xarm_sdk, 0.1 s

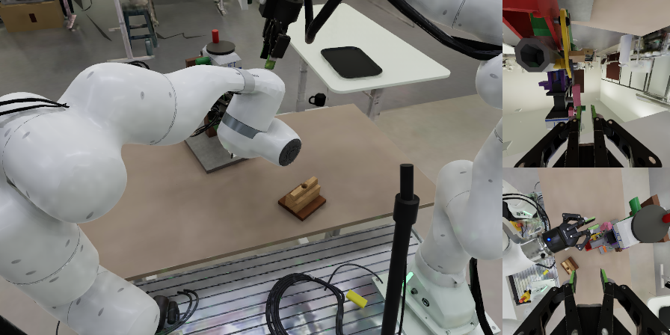R 440 -55 421, 7 26 -96, 99 -11 4, 54. L 483 79 313, 95 29 -8, -29 95 -4, 23. Camera -397 231 834, 72 -21 -66, -28 -96 0
right.set_servo_cartesian([439.8, -55.5, 421.2, 177.5, -15.6, 84.4])
right.set_gripper_position(527)
left.set_servo_cartesian([483.4, 78.6, 313.2, -151.8, 84.6, -134.8])
left.set_gripper_position(225)

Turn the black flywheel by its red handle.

right.set_servo_cartesian([462.2, -44.8, 423.1, 177.4, -18.9, 81.6])
right.set_gripper_position(464)
left.set_servo_cartesian([472.4, 96.9, 314.4, -135.4, 82.1, -115.3])
left.set_gripper_position(227)
